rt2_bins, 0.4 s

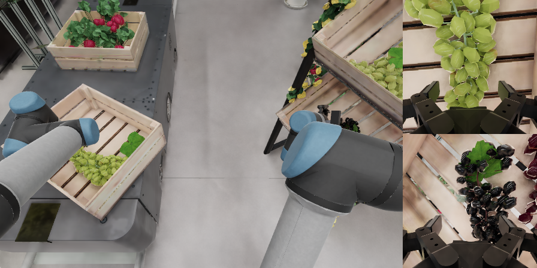R 713 -535 62, 42 -69 -58, -78 5 -62, 85. L 566 482 65, 0 0 -100, -81 59 0, 85. Camera 148 -9 800, 57 0 -82, 0 -100 0

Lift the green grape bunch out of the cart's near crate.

0 126 131 131 128 128 128 0 128 128 115 128 128 128 0
